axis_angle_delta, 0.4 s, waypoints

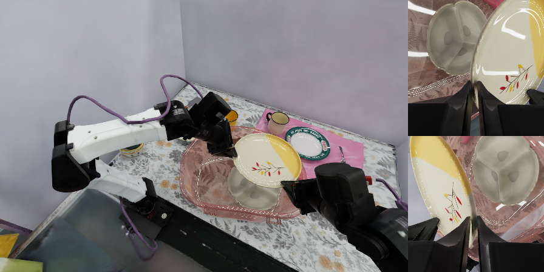R 195 -100 233, 67 29 -69, -49 -52 -70, 7. L 228 78 227, 55 -43 -72, 22 -76 61, 5. Camera -123 4 726, 57 29 -77, 46 -89 1

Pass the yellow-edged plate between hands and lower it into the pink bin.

right position: -0.7 -0.7 -1.8; rotation: -0.81 0.57 0.16 4.6; gripper: 4.0
left position: 0.9 -0.6 1.6; rotation: -0.71 -0.61 0.36 4.4; gripper: 0.0
